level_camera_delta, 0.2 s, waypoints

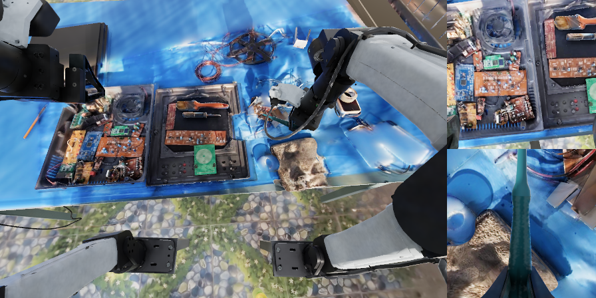R 193 444 274, -12 99 3, 48 4 88, 14. L -267 246 226, 1 89 46, 100 1 -4, 98. Camera 547, -1 91 42, 100 1 0

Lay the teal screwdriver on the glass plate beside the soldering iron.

R426490527504484498486 L500500500500500500501
